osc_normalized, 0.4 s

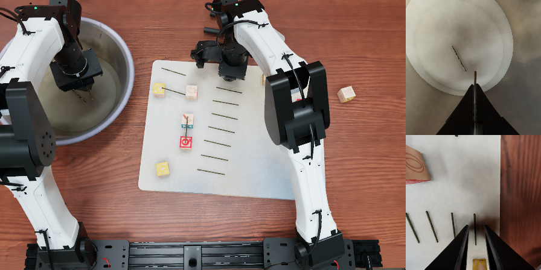R 457 -94 19, -1 0 -100, 98 -18 -1, 26. L 396 267 76, -3 2 -100, 40 -91 -4, 3. Camera 16 -7 856, 31 -1 -95, -1 -100 1

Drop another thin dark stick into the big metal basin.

[-0.001, 0.001, -0.001, 0.000, 0.000, 0.000, 0.47, -0.002, -0.002, 0.000, 0.000, 0.004, 0.003, 1.00]
